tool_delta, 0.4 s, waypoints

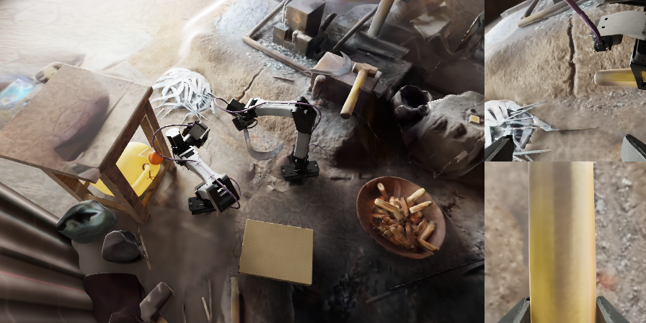R 0 1136 931, -12 88 46, 84 -16 52, 32. L -182 1012 810, 48 14 86, 77 39 -50, 58. Camera 1280, 0 85 52, 100 0 0

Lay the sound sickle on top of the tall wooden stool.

R535501465518515465468 L500500500500500500499
